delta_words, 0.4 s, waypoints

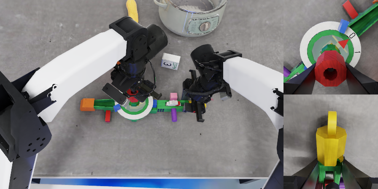R 146 681 318, -26 97 -1, 1 -1 -100, 30. L -12 595 318, 1 100 2, -77 -1 64, 40. Camera 706, 1 89 46, 100 -2 0

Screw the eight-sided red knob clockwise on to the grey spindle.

R right 0 tipaway 0 close 30 L down 2 tipaway 0 open 16
